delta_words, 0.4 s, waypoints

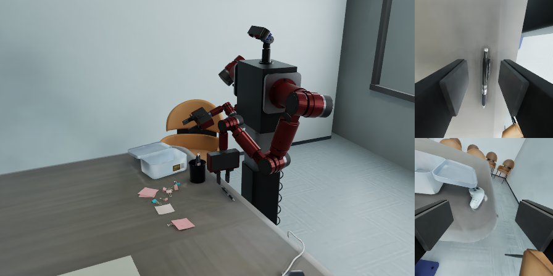R -121 751 2263, -87 38 -31, -43 -27 86, 78. L 75 834 1692, 1 100 0, 93 -1 38, 34. Camera 890, 0 34 94, 100 0 0

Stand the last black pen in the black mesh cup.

L right 5 down 35 near 1 cw 1 tipleft 1 open 1
